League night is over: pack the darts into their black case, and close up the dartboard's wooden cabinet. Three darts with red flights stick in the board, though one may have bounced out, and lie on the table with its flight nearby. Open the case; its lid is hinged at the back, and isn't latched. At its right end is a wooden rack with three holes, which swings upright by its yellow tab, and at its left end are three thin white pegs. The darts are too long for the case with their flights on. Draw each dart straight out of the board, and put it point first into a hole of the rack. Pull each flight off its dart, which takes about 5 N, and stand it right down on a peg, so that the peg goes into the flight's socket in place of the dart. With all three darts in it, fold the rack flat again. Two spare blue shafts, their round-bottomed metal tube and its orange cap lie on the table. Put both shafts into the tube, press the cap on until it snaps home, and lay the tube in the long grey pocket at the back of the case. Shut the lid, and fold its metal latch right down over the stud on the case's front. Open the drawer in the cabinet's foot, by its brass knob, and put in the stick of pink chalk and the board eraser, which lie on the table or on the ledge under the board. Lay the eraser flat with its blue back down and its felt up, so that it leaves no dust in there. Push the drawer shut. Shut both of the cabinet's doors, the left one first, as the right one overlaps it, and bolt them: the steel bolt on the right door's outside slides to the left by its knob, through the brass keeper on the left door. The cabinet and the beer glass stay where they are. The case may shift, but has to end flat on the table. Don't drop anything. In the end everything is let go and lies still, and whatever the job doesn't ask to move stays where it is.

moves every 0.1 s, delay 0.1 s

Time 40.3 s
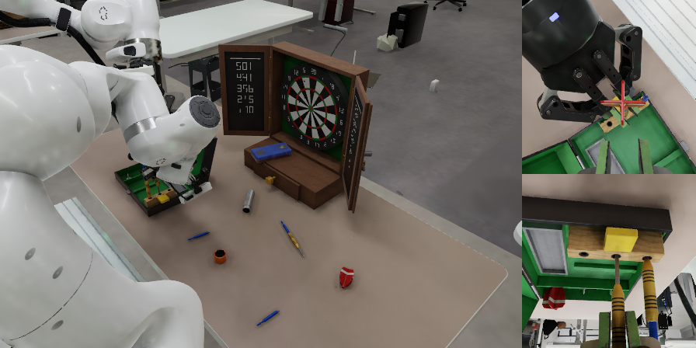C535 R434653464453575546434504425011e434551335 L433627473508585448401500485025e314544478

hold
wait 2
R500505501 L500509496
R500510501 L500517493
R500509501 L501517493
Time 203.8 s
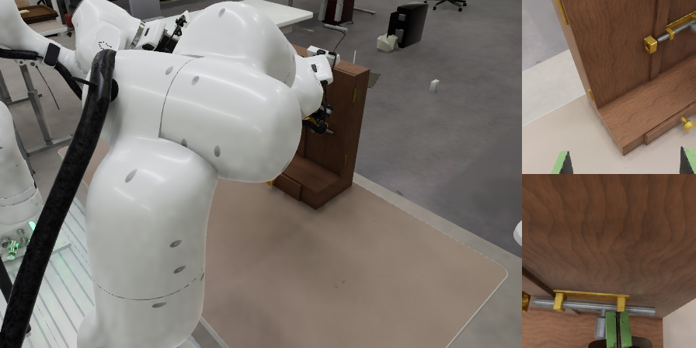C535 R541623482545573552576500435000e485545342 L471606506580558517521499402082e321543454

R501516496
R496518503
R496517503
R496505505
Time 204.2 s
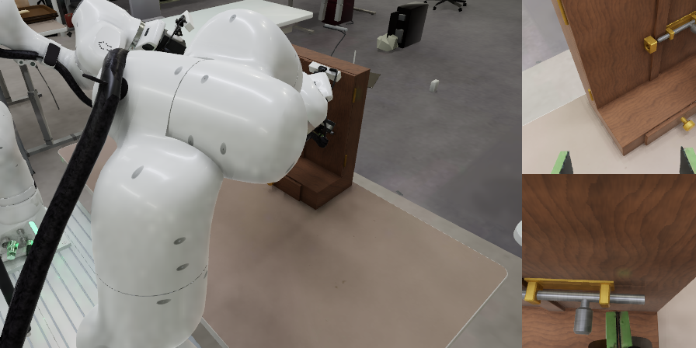C535 R542631481546572552575500434000e486546343 L471606506580558517521499402082e321543454

R492497507
R492499505
R494501504
R495500504
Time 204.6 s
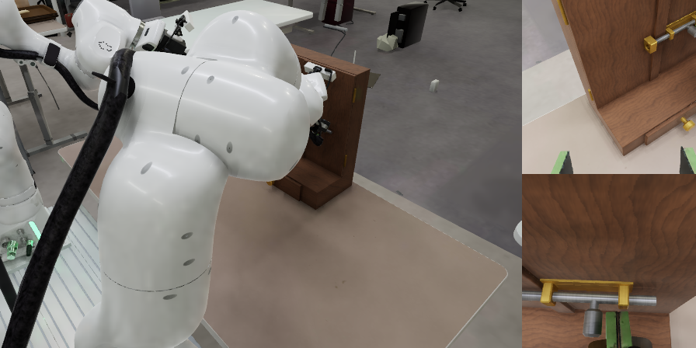C535 R540631484546572552575500433000e487547345 L471606506580558517521499402082e321543454

R493500506
R495500503
R496500502
R495500502
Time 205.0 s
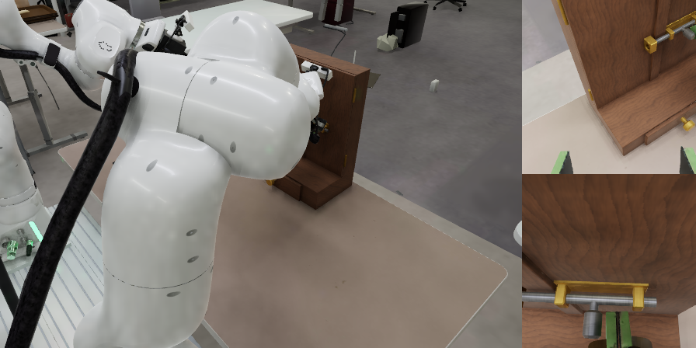C535 R538631486546572552575500434000e487548347 L471606506580558517521499402082e321543454

R494500504
R494499505
R496499502
R498500500
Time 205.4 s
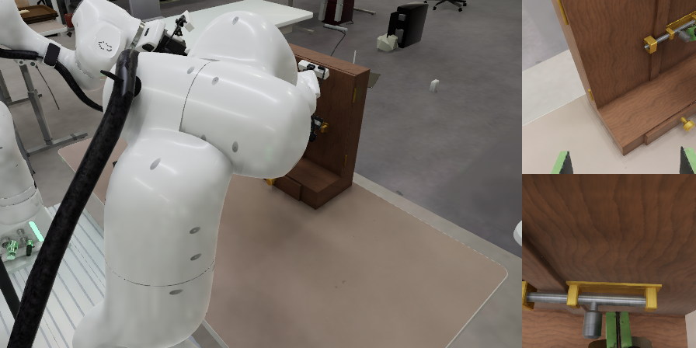C535 R536631488546572552575500433000e487548348 L471606506580558517521499402082e321543454

R497500499
R497500499
R497500499
R497500499
R497500499
R498500499
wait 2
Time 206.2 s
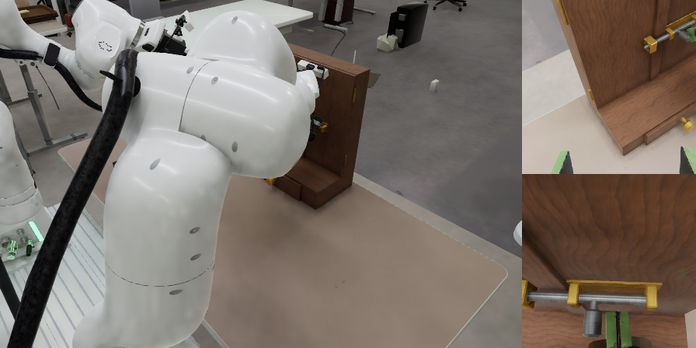C535 R536631487547572551574500433000e487548347 L471606506580558517521499402082e321543454

hold
R493496487
R488493474
R491493472
R497492474499501500540
R496492477499500501540
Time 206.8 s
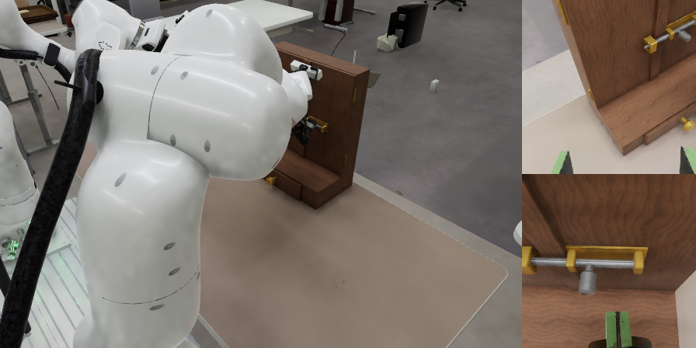C535 R531628479546572552575500433002e481544340 L471606506580558517521499402082e321543454

R498494482500501500540
R498493482500501500540
R499496484500500500540
R498493481499500500540
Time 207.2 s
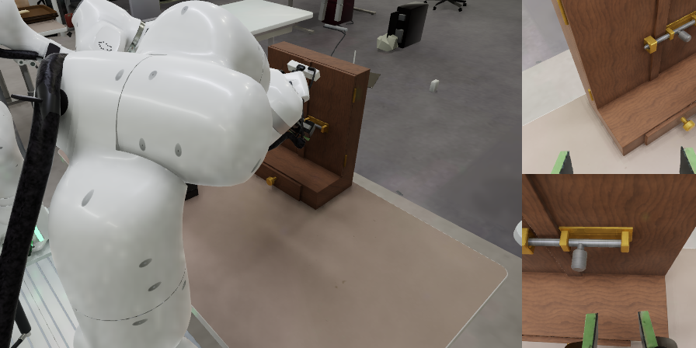C535 R528626473546572552575501433035e477542334 L471606506580558517521499402082e321543454

R500495487499501499540
R501498491499501500534
R502498492500500500525
R501496489500500500516
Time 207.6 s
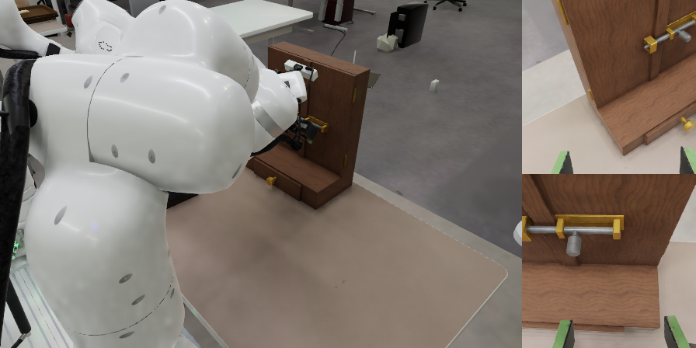C535 R527624468546572552575500433071e473541330 L471606506580558517521499402082e321543454

R501496490500501500507
R501497492
R502497492
R502497491
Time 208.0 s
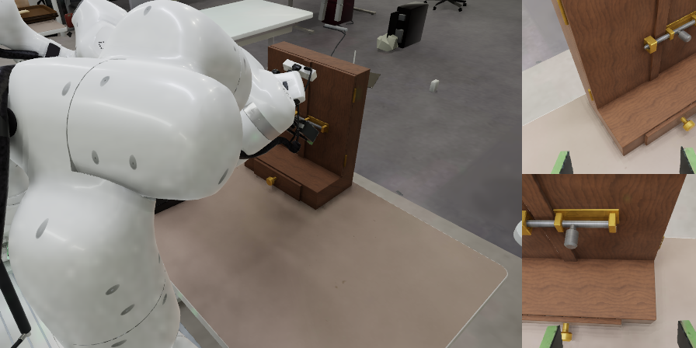C535 R526623465546572552574501433082e471540327 L471606506580558517521499402082e321543454

R502498493
R503499496
R504500498
R504499498
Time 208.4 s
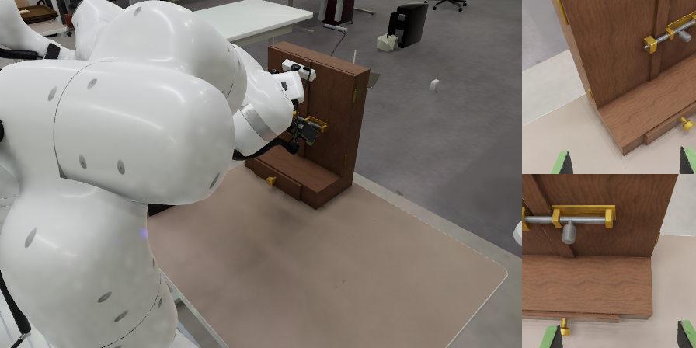C535 R525622463546572552574501433082e469540325 L471606506580558517521499402082e321543454

R503499498
R504499498
R503500499
hold
hold
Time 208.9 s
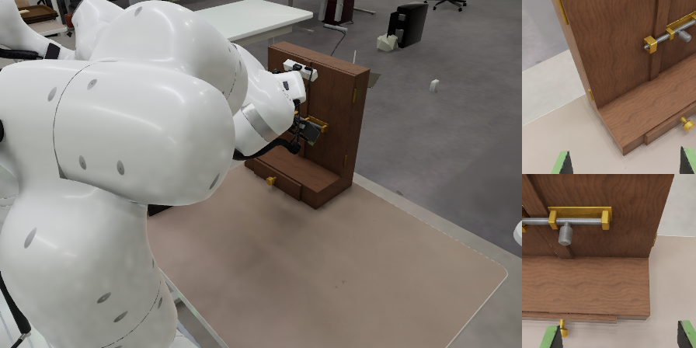C535 R526622463546572551574500433082e469540325 L471606506580558517521499402082e321543454

hold
hold
hold
hold
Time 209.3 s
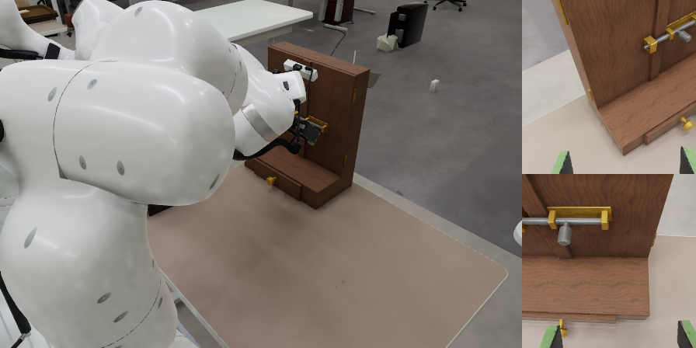C535 R526622463546572551574500433082e469540325 L471606506580558517521499402082e321543454

hold
hold
hold
hold
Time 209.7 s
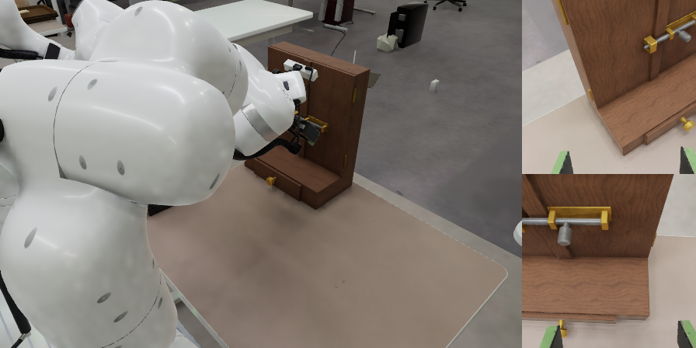C535 R526622463546572551574500433082e469540325 L471606506580558517521499402082e321543454

hold
hold
hold
hold
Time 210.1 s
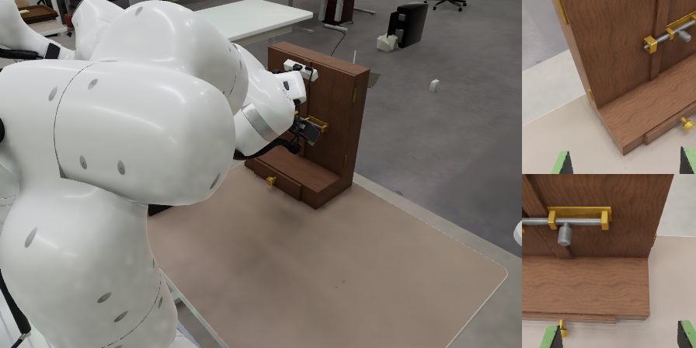C535 R526622463546572551574500433082e469540325 L471606506580558517521499402082e321543454

done
